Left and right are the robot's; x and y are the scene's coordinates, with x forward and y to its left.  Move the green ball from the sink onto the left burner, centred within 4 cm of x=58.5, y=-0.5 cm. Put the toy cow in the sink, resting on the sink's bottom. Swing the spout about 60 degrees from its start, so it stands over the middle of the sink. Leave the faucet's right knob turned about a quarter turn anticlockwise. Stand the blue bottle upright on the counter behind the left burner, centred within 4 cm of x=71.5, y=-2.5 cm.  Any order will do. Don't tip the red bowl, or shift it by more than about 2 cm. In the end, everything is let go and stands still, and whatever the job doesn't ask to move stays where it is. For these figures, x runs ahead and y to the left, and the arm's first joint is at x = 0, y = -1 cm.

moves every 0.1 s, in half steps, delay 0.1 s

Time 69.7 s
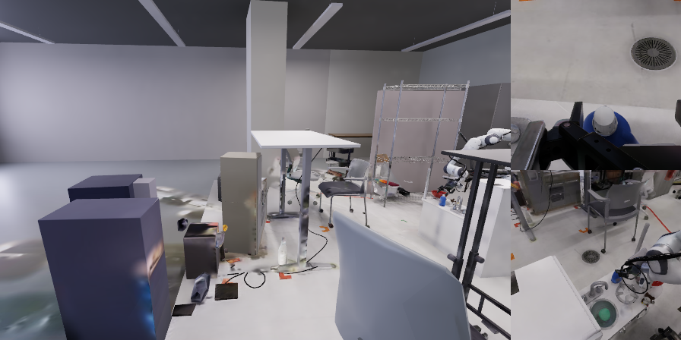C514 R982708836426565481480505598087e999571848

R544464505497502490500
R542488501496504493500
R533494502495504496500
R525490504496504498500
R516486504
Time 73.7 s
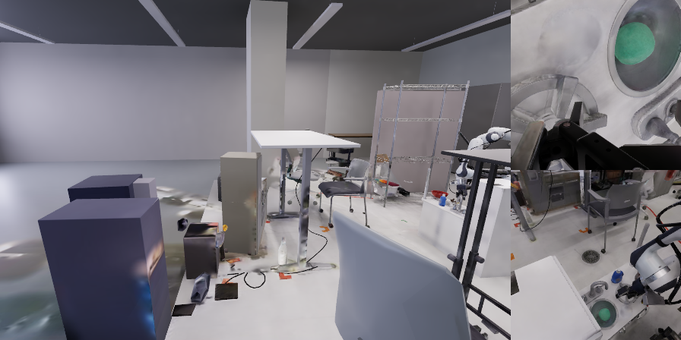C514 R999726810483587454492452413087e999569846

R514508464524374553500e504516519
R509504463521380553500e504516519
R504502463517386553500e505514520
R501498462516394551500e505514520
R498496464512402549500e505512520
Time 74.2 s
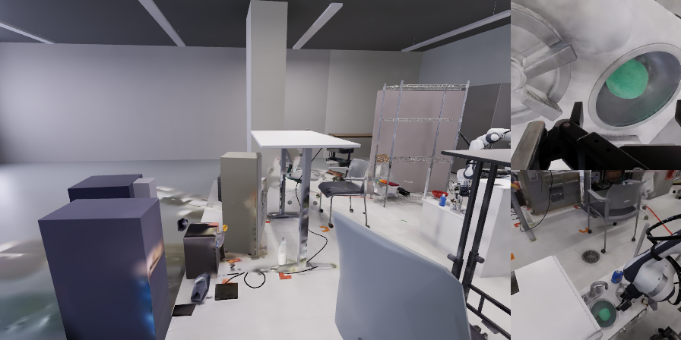C514 R999728802491589456565472429087e999572845

R495494464510410545500e505512520
R492490466506420543500e505510520
R492490470504430539500e503510521
R490488474504442535500e503508521
R489488481503454529500e503506521
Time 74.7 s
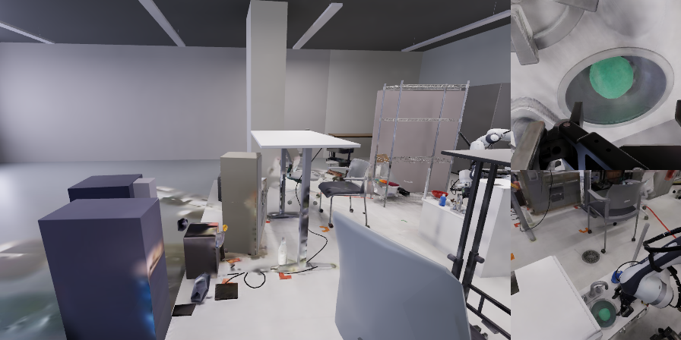C514 R999728796493590457594491467087e999573845

R488488486501466522500e503506521
R489490493498478517500e503504521
R487490498498486513500
R487490498497490511500
R487490498497492511500
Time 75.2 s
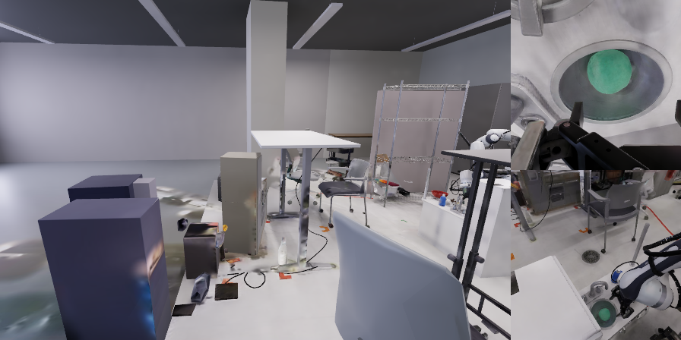C514 R999728794493590457597497478087e999574846

R487490498497492511500
R490490499498494508500
R494494501
hold
hold
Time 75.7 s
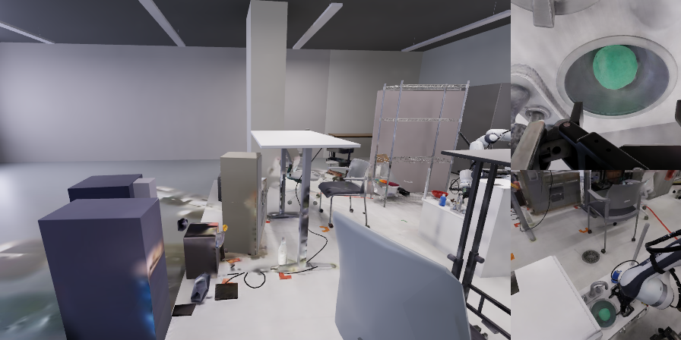C514 R999727794491589456598501481087e999574847

hold
hold
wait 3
R492528493507502500500
R482556485512502500500
R477572481516502500500
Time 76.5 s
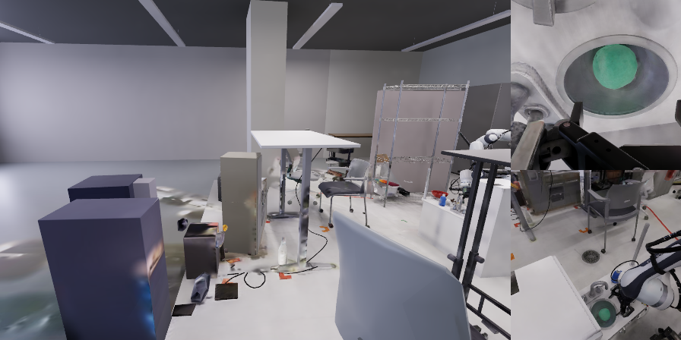C514 R999728794491590456598501482087e999576845

R473592474522502501500
R472600468525502499500
R473582474521502500500
R472578472521502500500
R472574472518502499500
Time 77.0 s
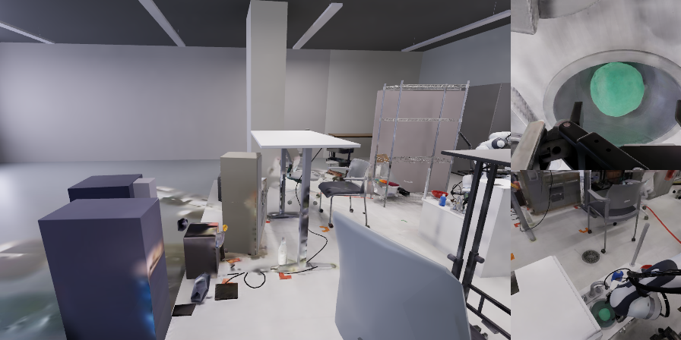C514 R999742789492595468599503484087e999586830

R474566478517502497500
R476558479514502496500
R480542481511502498500
R482528485508502498500
R482512489503504498460
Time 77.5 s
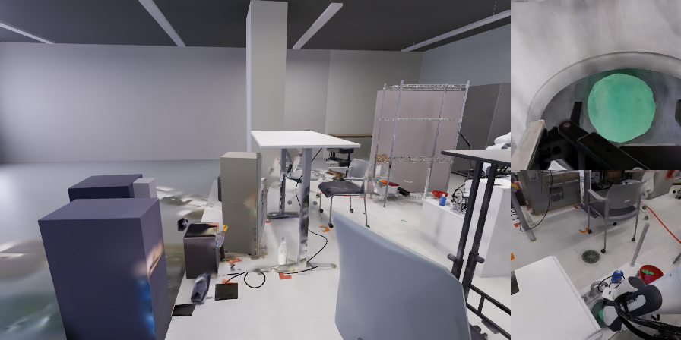C514 R999752787493597477599504485087e999595819

R483502494501504497460
R484498496499504498460
R485496497498504497460
R486498496498504497460
R492500498498504497460
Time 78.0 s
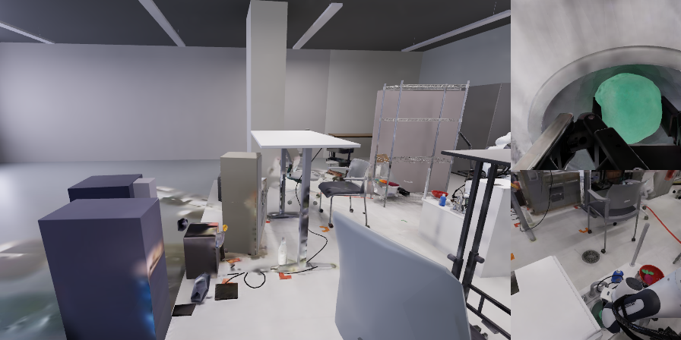C514 R999752786492597477599504485052e999596817

R492500498498504497460
R492500498498504497460
R497490499498504497460
R503480501495502496490
R510456510487502498490
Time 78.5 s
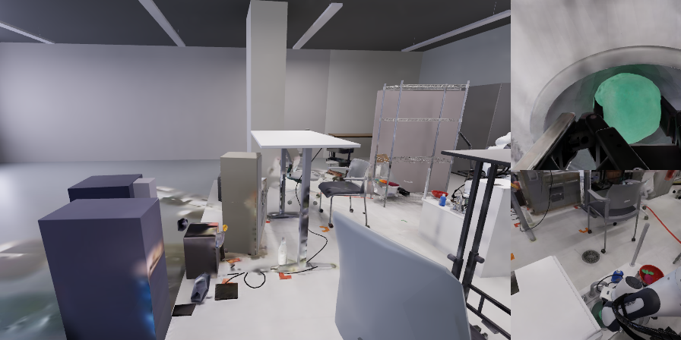C514 R999752787493597477599503484052e999595820

R516432516479500500490
R518404527469498506490
R517382534464496509490
R516384532465496511490
R512392525470494512490
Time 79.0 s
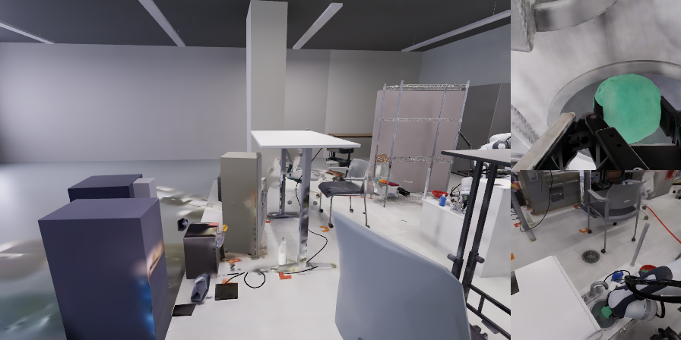C514 R999742792489591461598502479052e999589834

R517418509483492510490e492438595
R521444492492490507490e495452547
R524462482500490504490
R521472476502492503490
R517474481504492502490
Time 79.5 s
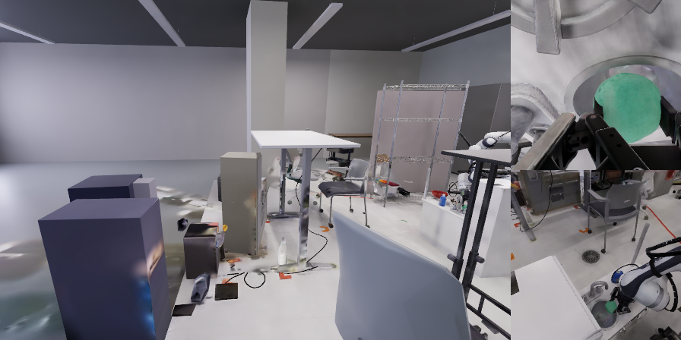C514 R999735795487587453598503480052e999584850

R513476490505494504490
R512478493504494502490
R510484494
R511492496
R507500500
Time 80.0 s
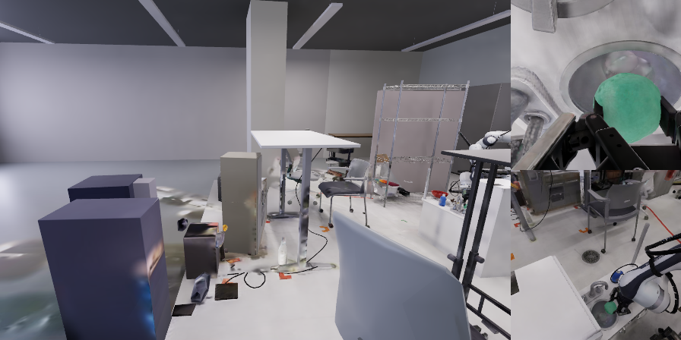C514 R999732793487588454598506483052e999581849

R504504502
R502506503
R499506503
R498506504
R497506502
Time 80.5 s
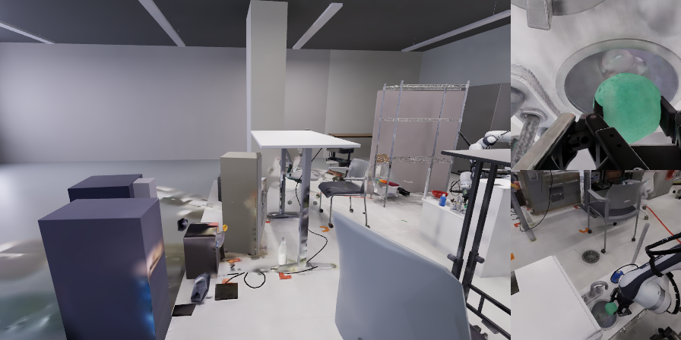C514 R999732793487588454598505483052e999580849

R497504499
R497504499
R496504498
R496504498
R496504498
R490494527507496500490
R483482554516488500490
R479472579522482499490
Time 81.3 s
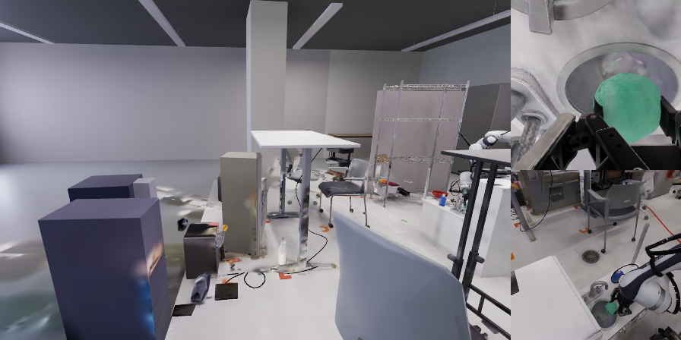C514 R999732796487589456599506484052e999578848

R476460587526478497490
R476454587528478496490
R481454587528480493490
R485460587528480493490
R491468588529480490490
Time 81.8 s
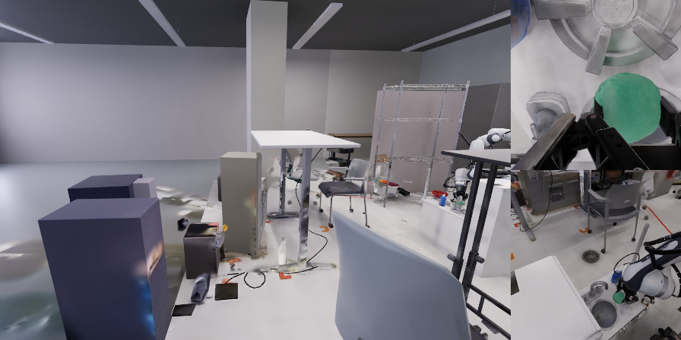C514 R999727813491595470600509499052e999570842

R494474586527480491490
R503484561520486491490
R502500547519488493490
R502514540521488492490
R501524538521488492490
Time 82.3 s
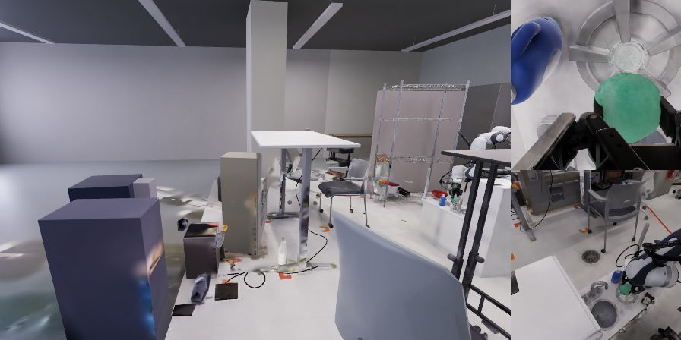C514 R999724826494598483599507511052e999566836

R499526531519490493490
R499532519513494495490
R501536513509498495490
R503538510504500495490
R504538511504502495490
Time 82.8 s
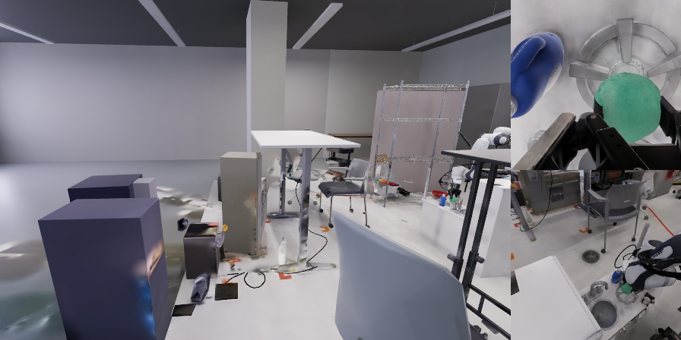C514 R999727829496599490598505517052e999568831

R503538510
R505534509501502495490
R507532508501502495490
R506526506501502495525
R506520506502502496525
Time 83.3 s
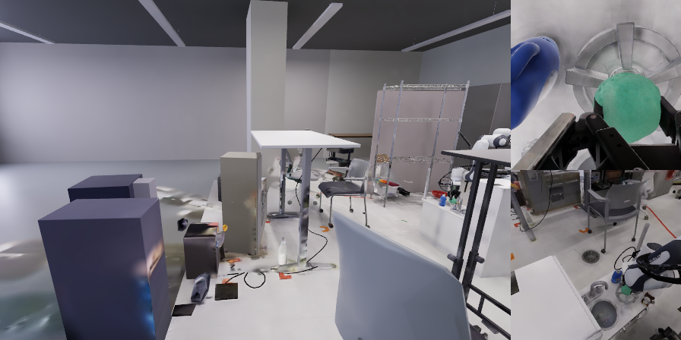C514 R999730829497600491598505518052e999572831

R506516506502502496525
R506514506502502496518
R506514506502502496509
R506514506
R506514506
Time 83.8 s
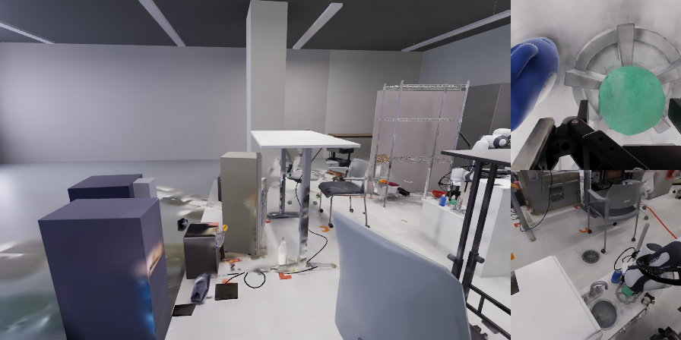C514 R999731830497600491598504518077e999573831

R503510505
R501506502
hold
hold
hold
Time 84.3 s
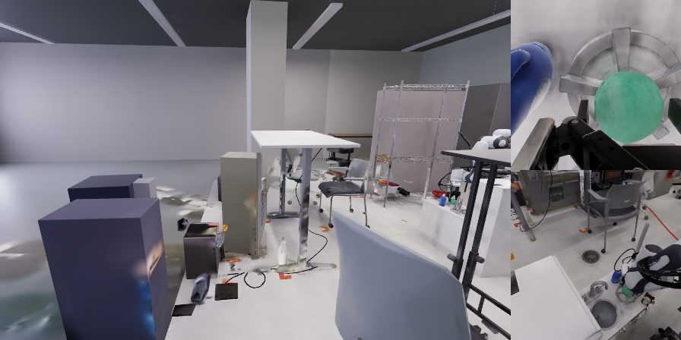C514 R999733830498600492598503517077e999574831

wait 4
R508462502503500498500
R513424506507500496500
R537404527511498496500
R561392546515498494500
R587416559515498494500
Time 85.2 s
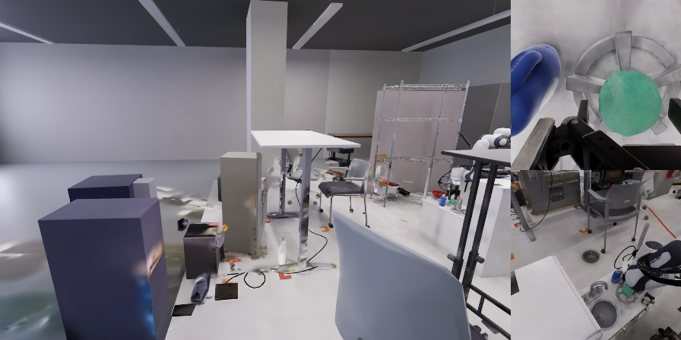C514 R999726833499600496598502518077e999568830

R598444566515500494500
R598468561512498497500
R579478545511498498500
R566482534507496500500
R553480527505494501500
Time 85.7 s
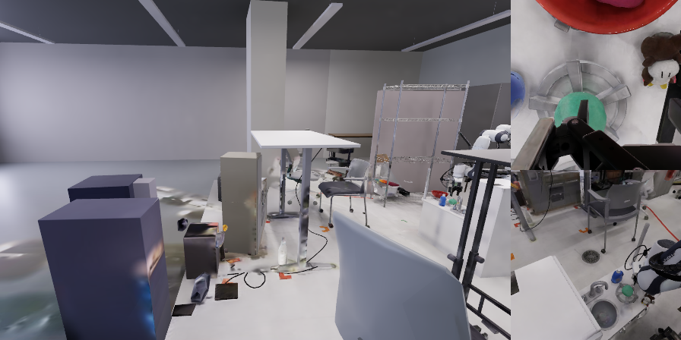C514 R999722843502600502599497516077e999559830

R544478528505494501500
R538478526504494500500
R535478524503494501500
R530478520503494501500
R529478518502494503500
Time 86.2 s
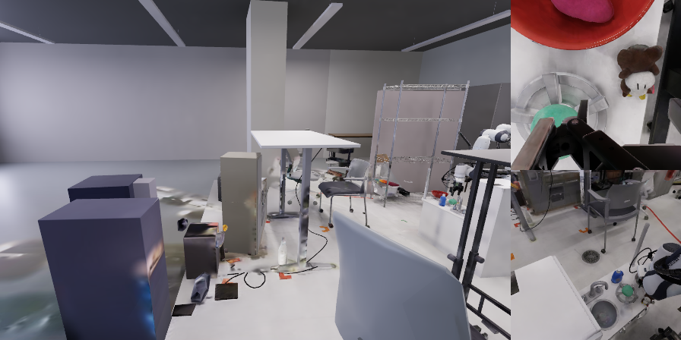C514 R999723847503600505599496516077e999558830

R526480517502494503500
R527480519501494502500
R525480516501494502500
R519478512501494502500
R514476508499494503500
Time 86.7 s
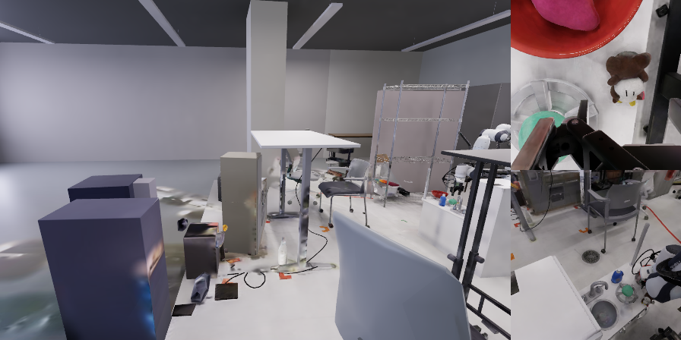C514 R999723849504600506599495516077e999558831

R510476506499494503500
R510476506499494503500
R510478506499494503500
R512480505
R512486500
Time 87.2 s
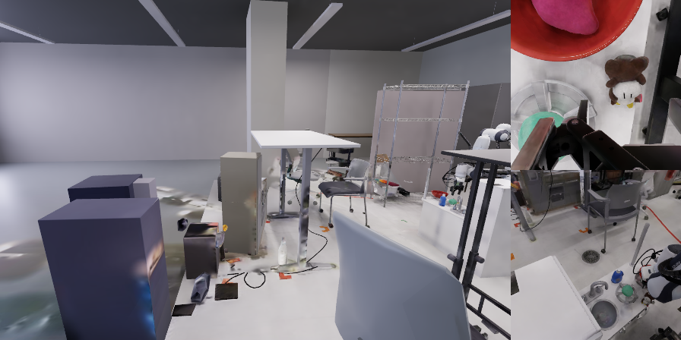C514 R999721850502600507598496518077e999556831

R509492495
R504498495
R500502496
R499506498
R497506499
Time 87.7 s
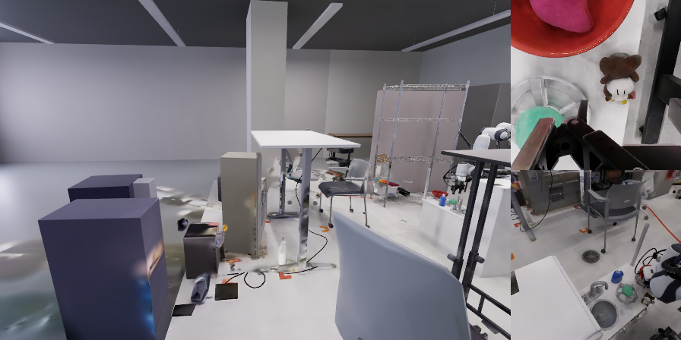C514 R999719849502600506598497519077e999555832

R498506501
R497506502
R497506502
R497506502
R498506501
R498506501
R493534504
R490564506
R489564504
R491578505
R493586504501502502500
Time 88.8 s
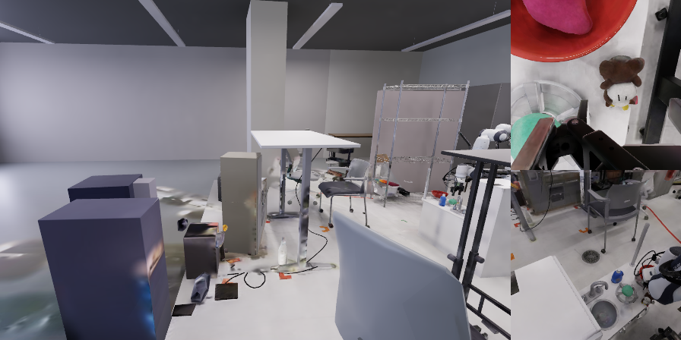C514 R999726850503600506598496519077e999560833

R493586504
R493586504
R492572502
R492560502499504503500
R489542502
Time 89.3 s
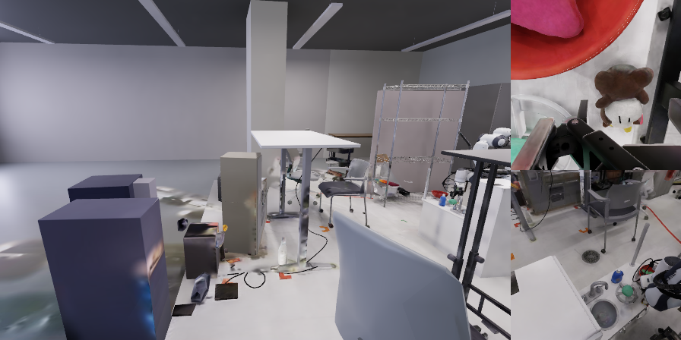C514 R999738851503600506598496519077e999571833

R488530500
R487516498499504503460
R487506498499504503460
R489502497501504502460
R490502499501504502460
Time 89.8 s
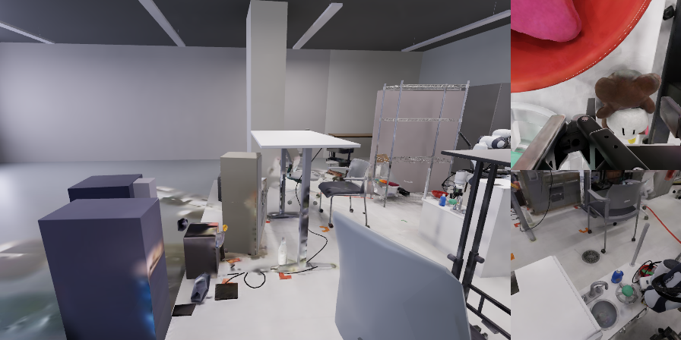C514 R999741851503600506598496519055e999575834

R492502498501504502460
R492502498501504502460
R495504499500504500462
R495504499500504500463
R498496497500504500464
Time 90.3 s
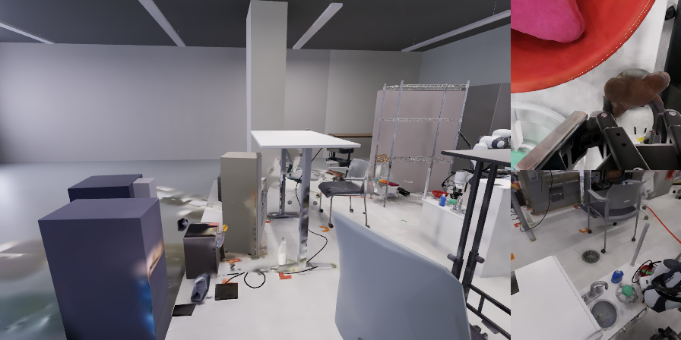C514 R999741851502600506598497518037e999575834

R503488494500502500464
R505466485
R508444477
R510418469
R512398461
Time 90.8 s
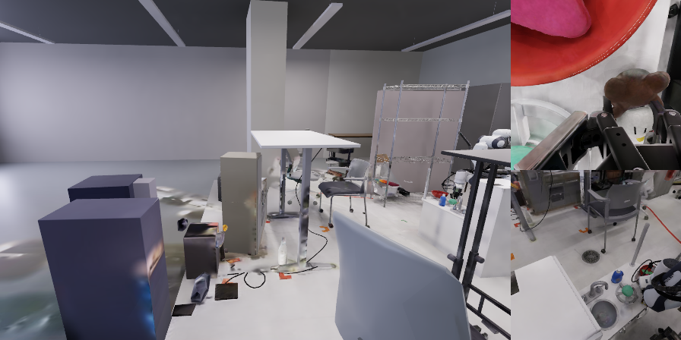C514 R999738849501600506598498518037e999572833

R514398460
R516406463
R521430476
R526452490
R527470498501502495490
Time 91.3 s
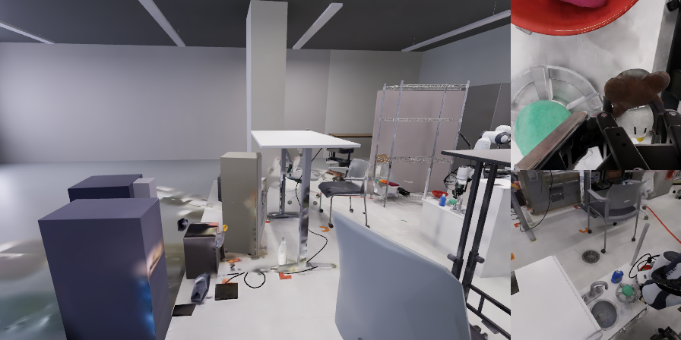C514 R999726843500600505598499518037e999562830

R525478504501502495490
R523480503
R520480502
R515480503
R510484501
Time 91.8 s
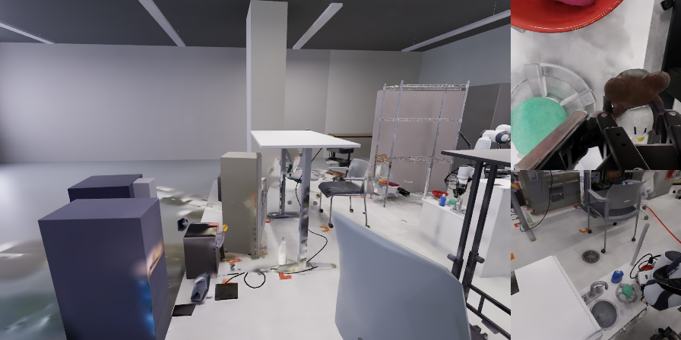C514 R999725844501600505599498517037e999559829

R506490499
R503496498
hold
R500504500
R498506501
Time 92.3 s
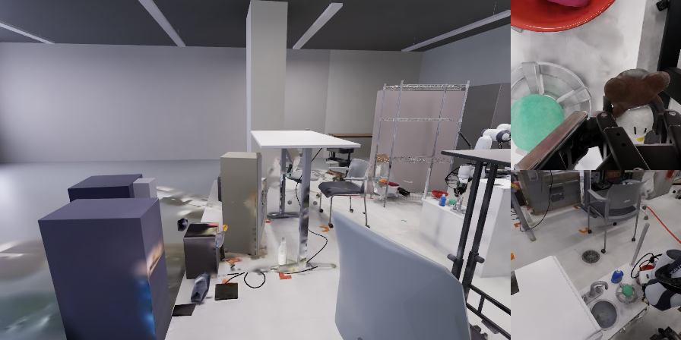C514 R999723843502600506598497517037e999557828

R498506501
R496504500
R496504500
R496504500
R496504500
R496504500
R495504468491512501490
R495502438482524501490
R493502435480524502490
R487504422476528502490
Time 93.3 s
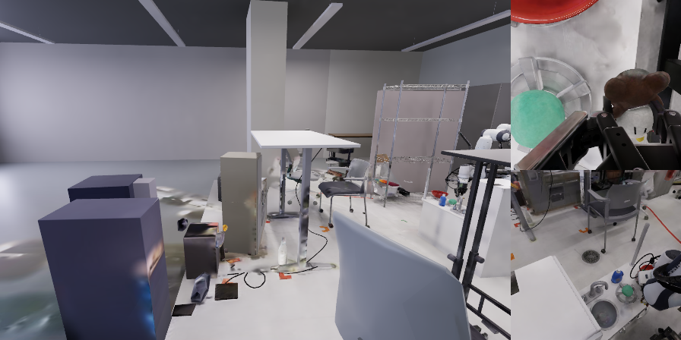C514 R999724838503600501599497510037e999557829

R484506419474532503490
R481506428476528502490
R476512422474530503490
R472518419474530503490
R470524416474530503490
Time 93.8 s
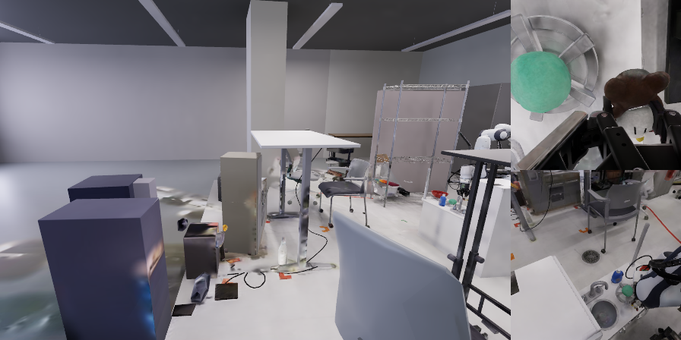C514 R999724823501599487600498493037e999558834

R466532413474532503490
R462536414474532503490
R458538416475532505490
R454542416475534505490
R450544418473536506490
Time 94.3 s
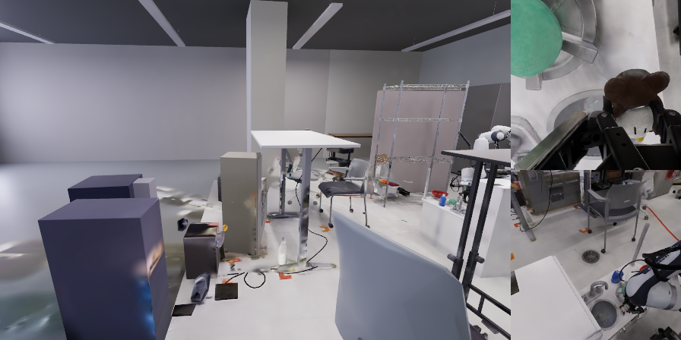C514 R999728806498596472597495475037e999566837

R452542428478534506490
R450552434482532506490
R449560439488532507490
R451560447491528508490
R459568457503520505490
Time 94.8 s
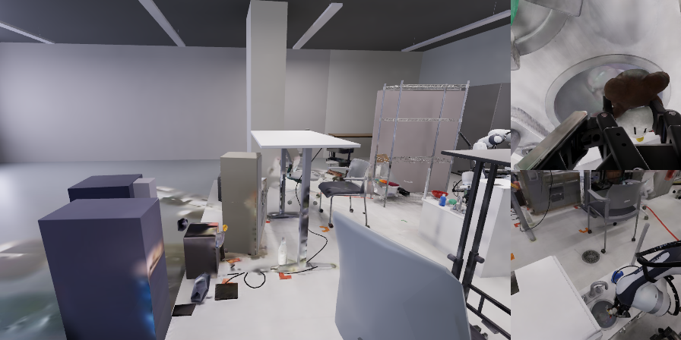C514 R999734792493592461591490460037e999577837

R463572468512514505490
R467570475518508503490
R471562473518504503490
R474554478515502503490
R475538489511502503490
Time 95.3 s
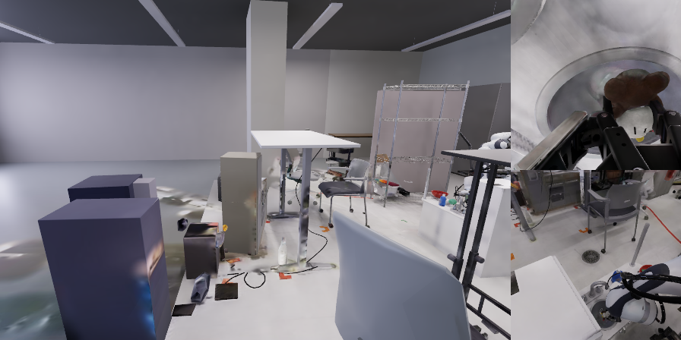C514 R999744786492594468589492455037e999587826

R476534498506502503490
R479530503
R481530504
R485530502
R487528501
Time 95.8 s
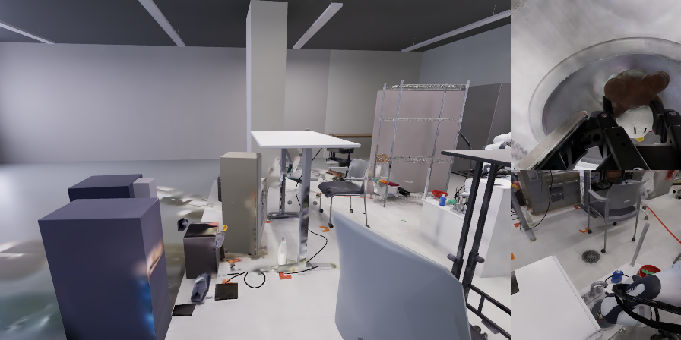C514 R999748785492595470589493455037e999592820

R490526499
R493526500503500501490
R494522501503500501525
R490516503504500502525
R489512504502500503525
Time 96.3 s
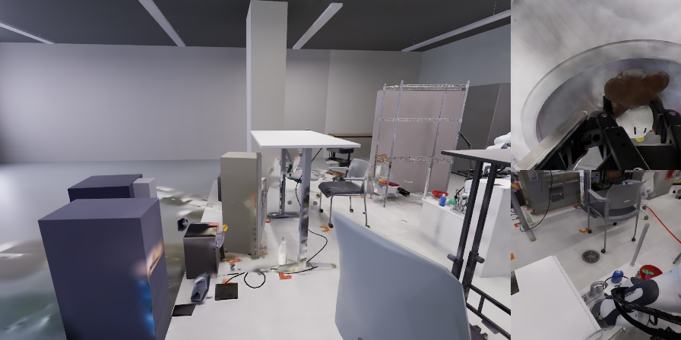C514 R999750784493595470589492455043e999595819

R490512506502500503518
R492510507502502503509
R492512507
R494510506
R494508506
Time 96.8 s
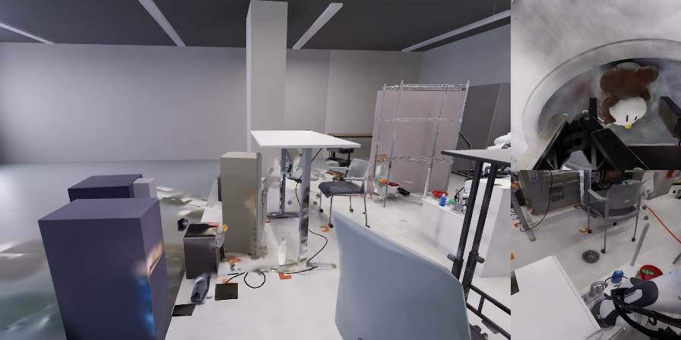C514 R999751784492595470589493454062e999596819

R495504503
hold
hold
hold
hold
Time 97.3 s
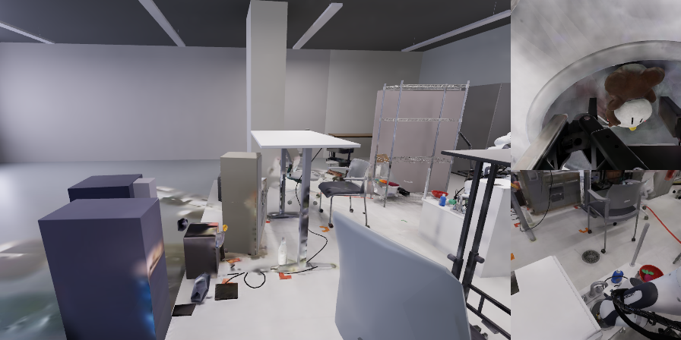C514 R999752784491595471588494454062e999597819

hold
hold
hold
hold
hold
hold
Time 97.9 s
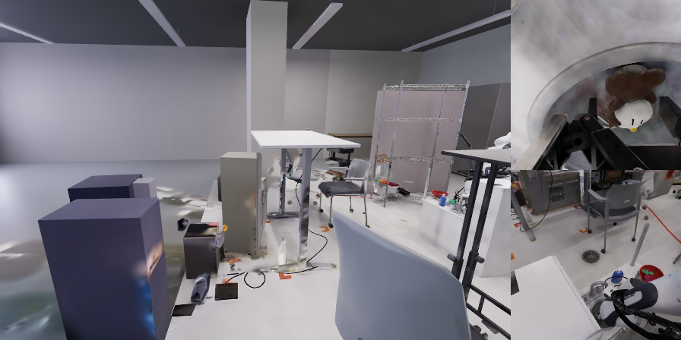C514 R999752784491595471589495454062e999595820

R513478506498498497500
R522458510
R526424522492498498500
R529392530486496496500
R515366542486496499460
R504350555488496503460
R493346564493496504460
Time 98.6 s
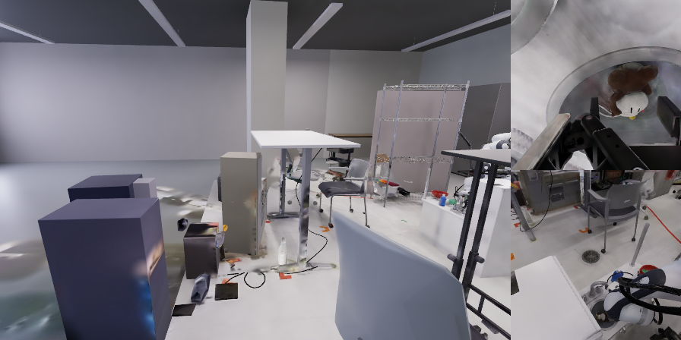C514 R999740791488594469587495451049e999585828

R491350568496496505460
R479362568499498505461
R468372565501498506471
R455400551500498504481
R447426540500498504491
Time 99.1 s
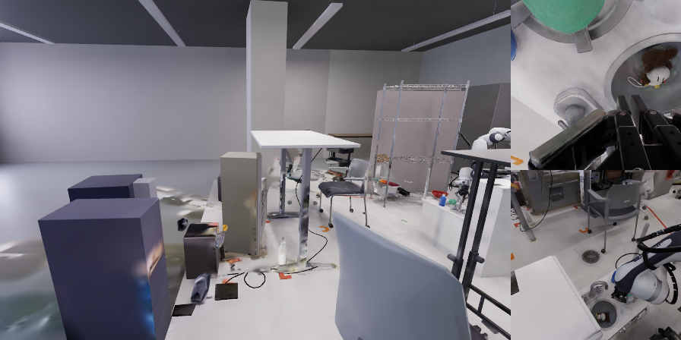C514 R999719804481593469586501448000e999568839

R450450526
R442468515
R427480505
R420484498
R444490463498496497500
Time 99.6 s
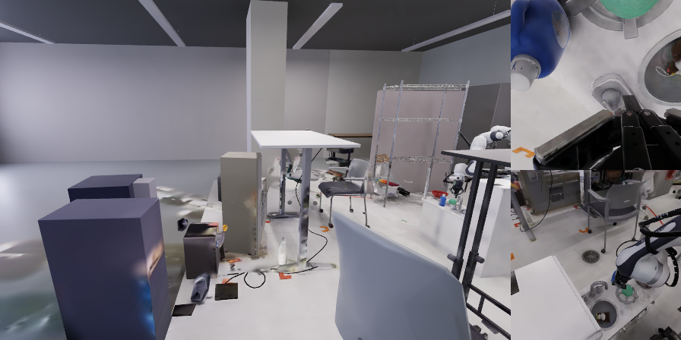C514 R999713810480593470586502449000e999564837

R472500431497496495500
R518508427497496495500
R552510433
R565508449
R567502459
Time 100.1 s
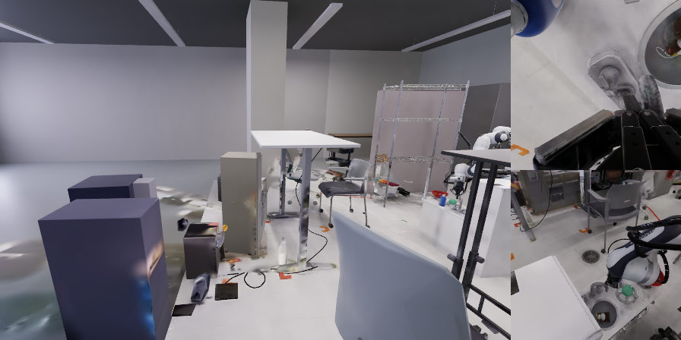C514 R999714798482594470587501451000e999565830

R561496465
R543490475
R535484477
R529482479
R528480477
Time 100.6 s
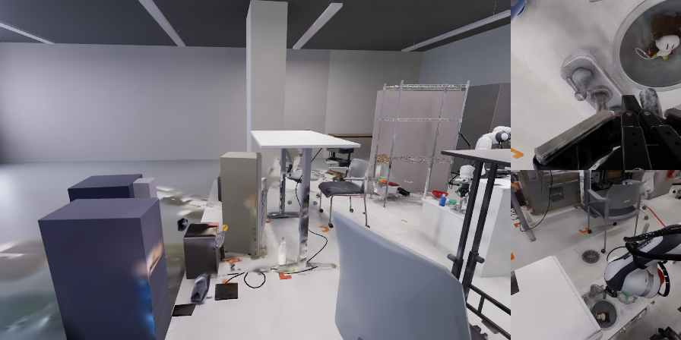C514 R999716793482594470587501450000e999565829

R526480478
R526480478
R525480479
R525480479
R523480480
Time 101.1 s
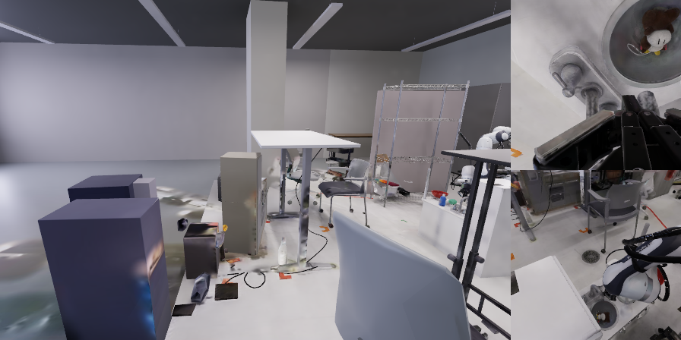C514 R999716790482593469586500450000e999565828

R522480485
R517480490
R516480495
R514480496
R514480496
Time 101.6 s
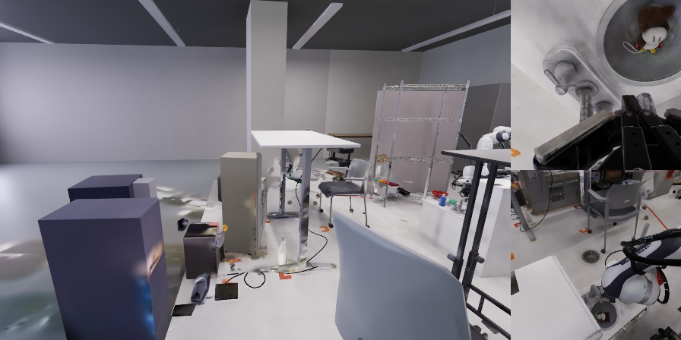C514 R999716788482593469586500450000e999564828

R514480496
R512480497
R508484498
R506490499
R503496501
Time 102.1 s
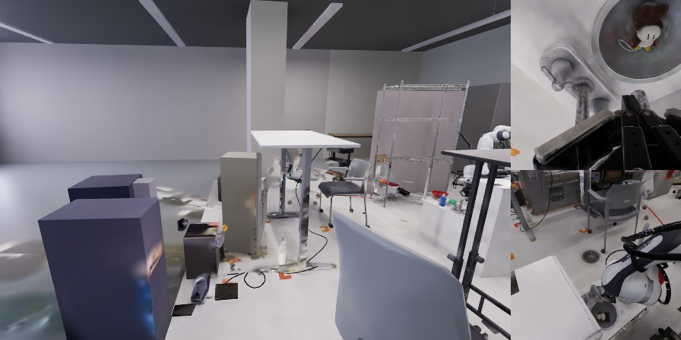C514 R999713788482593469587500450000e999562828

hold
R498504501
R498504501
R497504502
R497504502
R497504499
